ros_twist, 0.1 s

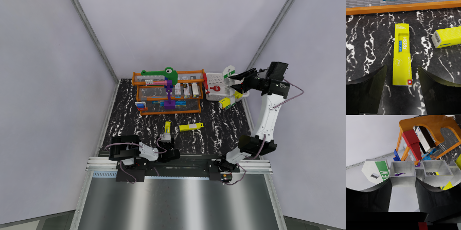R 373 -279 425, 73 48 -48, -39 -29 -88, 47. L 183 80 40, 96 -3 -28, -3 -100 0, 66. Camera -152 17 975, 49 2 -87, 3 -100 -1

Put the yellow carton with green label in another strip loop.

right_twist: {linear: {x: 0.000, y: 0.000, z: 0.000}, angular: {x: 0.00, y: 0.00, z: 0.00}}
right_gripper: {position: 0.001}
left_twist: {linear: {x: 0.004, y: 0.004, z: -0.032}, angular: {x: 0.02, y: 0.00, z: 0.02}}
left_gripper: {position: 0.067}
